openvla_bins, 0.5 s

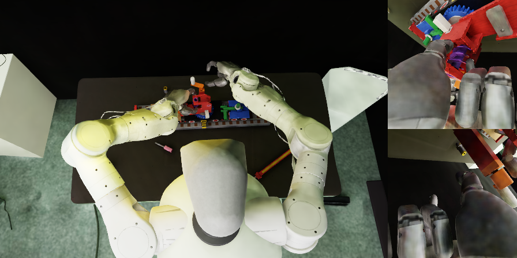R 66 -227 1285, -64 17 75, -15 93 -33, 53, tips -37 -65 203, -34 -126 203, -15 -76 99, 4 -80 92, 22 -87 79. L 3 -105 1241, 52 21 83, -14 -93 33, 38, tips -37 81 196, -34 127 196, -12 79 97, 5 80 91, 24 86 80. Camera 1301, -1 -32 -95

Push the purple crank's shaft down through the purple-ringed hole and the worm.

128 128 128 128 128 128 146 128 128 128 128 128 128 128 128 128 128 128 128 128 128 128 122 128 126 128 129 129 109 128 128 128 128 128 128 128 128 128 128 128 128 128 128 128
